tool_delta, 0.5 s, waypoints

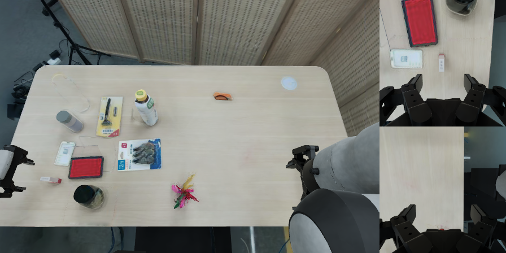R 242 471 45, 2 100 -3, -5 -3 -100, 85. L -492 617 91, -1 100 -2, -5 -2 -100, 65. Camera 770, 1 93 38, 100 -1 0

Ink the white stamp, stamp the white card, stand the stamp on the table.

done
